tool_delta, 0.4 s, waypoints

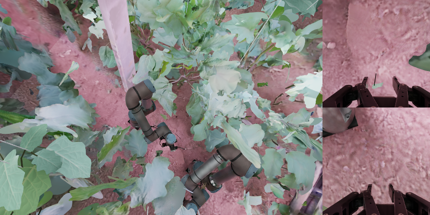R 202 1670 -171, -1 100 1, 53 2 -85, 42. L 75 1718 330, -1 100 5, -95 0 -30, 60. Camera 1758, 0 92 38, 100 0 0

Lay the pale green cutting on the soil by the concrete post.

R500500500500500500499 L502498524501500505482
